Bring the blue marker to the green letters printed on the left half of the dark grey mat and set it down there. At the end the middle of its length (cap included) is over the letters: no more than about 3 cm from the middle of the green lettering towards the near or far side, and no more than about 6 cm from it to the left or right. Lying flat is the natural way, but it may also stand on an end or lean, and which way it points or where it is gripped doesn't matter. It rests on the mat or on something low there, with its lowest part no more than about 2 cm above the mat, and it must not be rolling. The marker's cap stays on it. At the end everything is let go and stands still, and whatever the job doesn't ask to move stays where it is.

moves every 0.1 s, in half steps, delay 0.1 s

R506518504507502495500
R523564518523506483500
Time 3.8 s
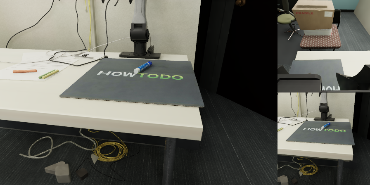C527 R483504387484563425402498519074

R546626546548512470500
R568690586579522455500
R588734632606530448500
R567678619587526460500
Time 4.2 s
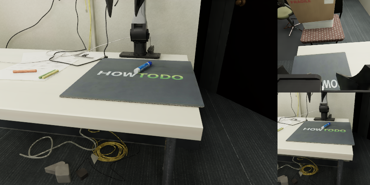C527 R488517391488577437403506525074

R567648641588532466500
R565612644583536475500
R563604649584538479500
R548584632574532485500
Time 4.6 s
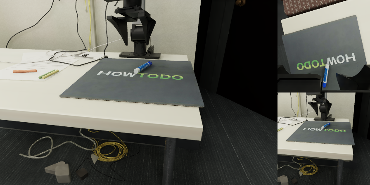C527 R497540409496597475409507541074

R528546590549522492500
R517518549526514495500
R513510529514508496500
R510510524512504497500
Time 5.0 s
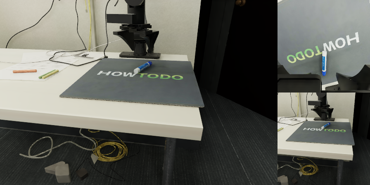C527 R501546420499600496414501551074

R510510524512502497500
R510510524512502497500
R507510521512502497500
R505508515508502499500
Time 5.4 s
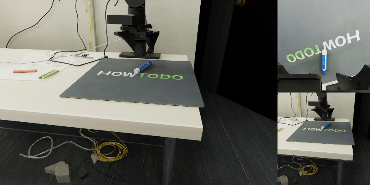C527 R502546421499600498415500552074

R501506508
R501504502
hold
hold
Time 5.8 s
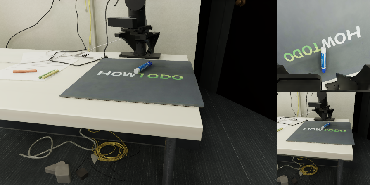C527 R502547423500600502415499553074

hold
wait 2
R499518498498498501492
R500536500500498500492
R500554500500498500485
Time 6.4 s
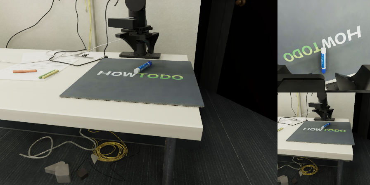C527 R503549423500600502415499553066

R500556496498498501490
R499548487494498501494
R499538483491498500506
R498528481489500500500
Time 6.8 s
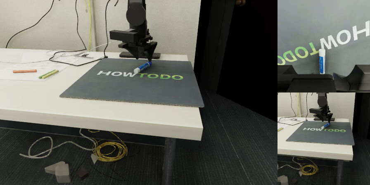C527 R503557425500600505415497552054

R497524484492500501493
R498522486494498501493
R499520487
R499520492
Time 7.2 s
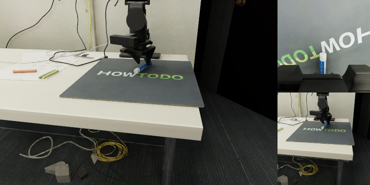C527 R503561424500600503415498552045

R499520492
R499518494
R499512492
R499506492
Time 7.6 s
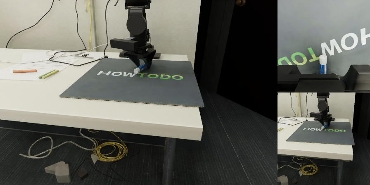C527 R503564424500600503415498552046

R497502493
R498502494
R498500496
hold
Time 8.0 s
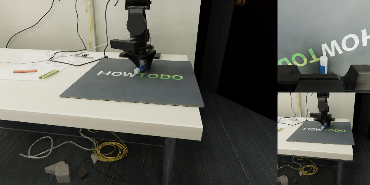C527 R503564423500600502415499552046

hold
hold
R498500501500500500460
R498500501500500500460
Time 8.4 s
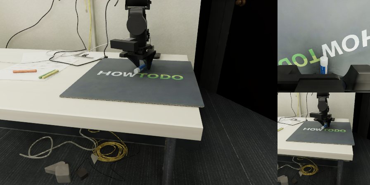C527 R503564423500600502414499552039

R498500501500500500468
R500500500500500500484
R500500500500500500485
R500500500500500500485
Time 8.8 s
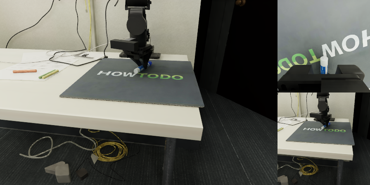C527 R503564423500600502414499552016

R501480497
R502458495
R508438488
R511422476
R512436477
R509458490
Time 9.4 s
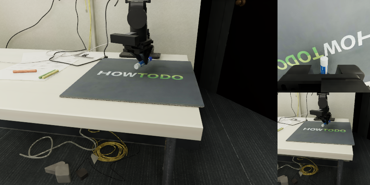C527 R503558421500600502414499551016

R506478504
R504484505
R504484500
R503484497
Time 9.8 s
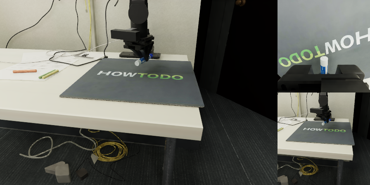C527 R504555421500600503414498551016

R502486495
R500488491
R501494493
R500498496
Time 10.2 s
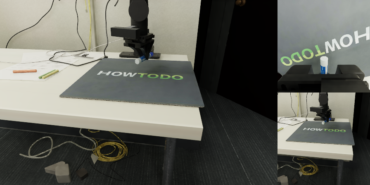C527 R504554421500600502414499552016

hold
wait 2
R514496481
R525494463
R540498441
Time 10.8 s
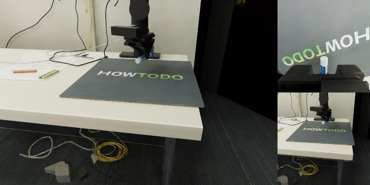C527 R505553419500600501414500551016

R547512432
R542520445506504499490
R532534458507504501490
R523540468504506500490
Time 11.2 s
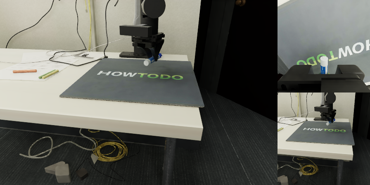C527 R512552409500600500413500550016

R520544472
R518542475
R515536474
R510532478
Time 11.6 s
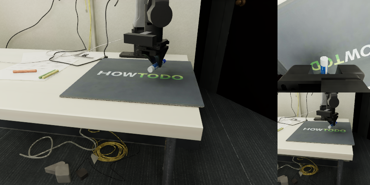C527 R515557405500600502414499551016

R506532484
R504532489
R504534494
R503538497
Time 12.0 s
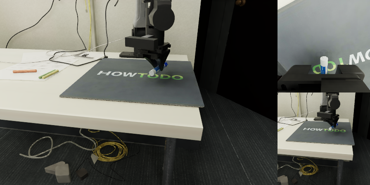C527 R516559403500600500415500552016

R501538502
R501534506
R500530509507500501490
R499528513507500501490
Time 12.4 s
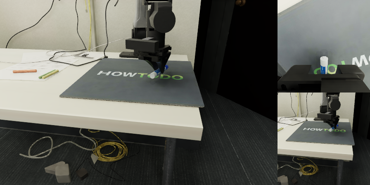C527 R517561401500600498415501552016

R497528514507498501490
R497526514507500501490
R497526514507500501490
R497522514507500501490
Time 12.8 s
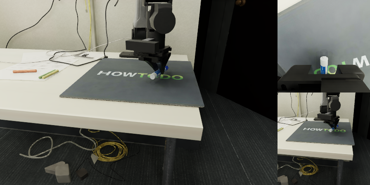C527 R517562401500600499415501552016

R500514509
R501506502
hold
hold
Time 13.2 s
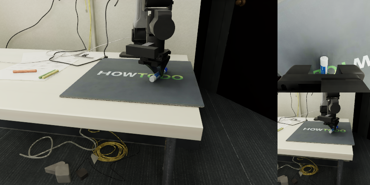C527 R516564403500600502415499552016

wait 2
R499500498500500500519
R499500498500500500519
R500500500500500500518
hold
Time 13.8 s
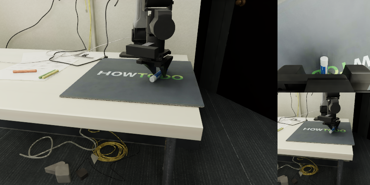C527 R517564403500600501415499552034

hold
hold
R498484501503500501514
R498468501500500500514
R500438500500500500514
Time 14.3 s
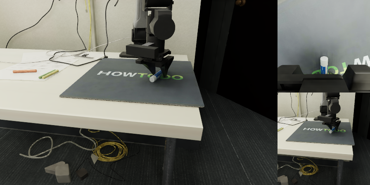C527 R516564403500600502415499552045

R500410496498500501506
R499398494496500500509
R499394498
R499424507
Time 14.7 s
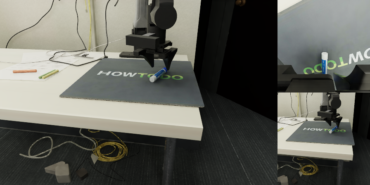C527 R517555402500600502415499552058

R497452512
R497472512
R499478507
R498478501
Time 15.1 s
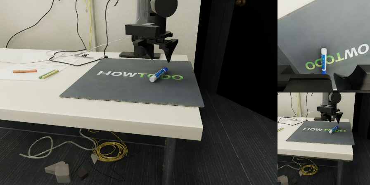C527 R517550403500600503415498552059

R499478498
R500480496
R499482494
R500488496
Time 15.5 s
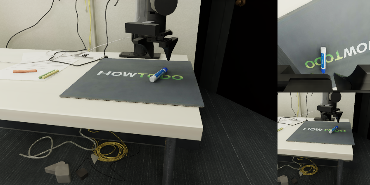C527 R517548403500600503415498552059

R499496498
hold
hold
hold
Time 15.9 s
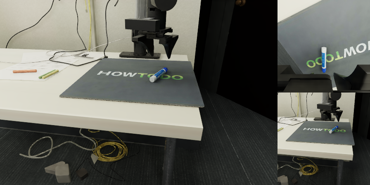C527 R517547403500600501415499552059

hold
hold
hold
hold
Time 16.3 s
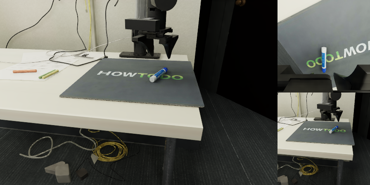C527 R517547403500600501415499552059

hold
hold
hold
hold
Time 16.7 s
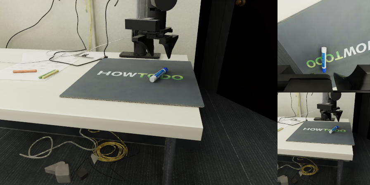C527 R517547403500600501415499552059

hold
hold
hold
hold
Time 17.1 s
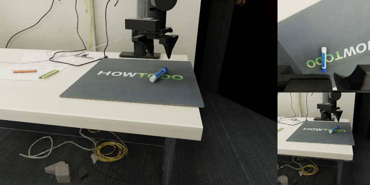C527 R517547403500600501415499552059

done
